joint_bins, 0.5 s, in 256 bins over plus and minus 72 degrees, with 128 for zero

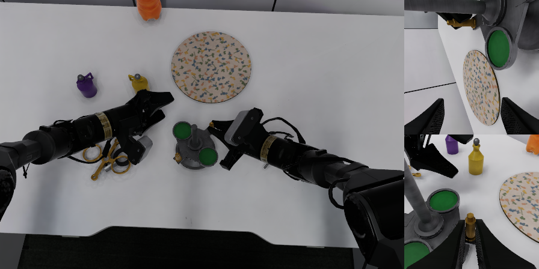R joints 18 121 -49 -54 -47 20, 379 -46 79, 44 78 -44, 87 -49 0, 9. L joints -12 120 -54 59 -49 65, 418 71 94, 49 -76 -41, -22 35 -91, 60. Camera 104 -28 872, 31 1 -95, 4 -100 0

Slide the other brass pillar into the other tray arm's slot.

128 128 128 128 128 129 56 129 125 130 117 136 126 155
